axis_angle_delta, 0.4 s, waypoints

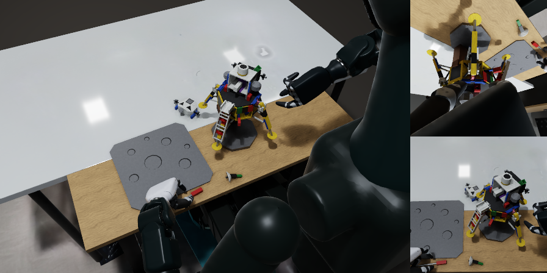R 366 -105 237, 48 45 -75, -64 77 4, 32, tips -29 55 215, -22 102 208, -28 67 143, -46 80 131, -69 89 130. L 320 206 27, 14 -66 -73, 98 17 3, 25, tips 7 71 218, 2 116 214, 16 73 153, 34 84 140, 58 94 142. Camera -140 383 901, 56 -28 -78, -45 -89 0

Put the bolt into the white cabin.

right position: 0.0 0.0 0.0; gripper: 3.6; thumb: 0.0 0.0 0.0; index: 0.0 0.0 0.0
left position: 0.4 -2.0 -2.1; rotation: 0.54 -0.84 -0.08 0.7; gripper: 3.2; thumb: 0.0 0.0 0.0; middle: 0.0 0.0 0.0
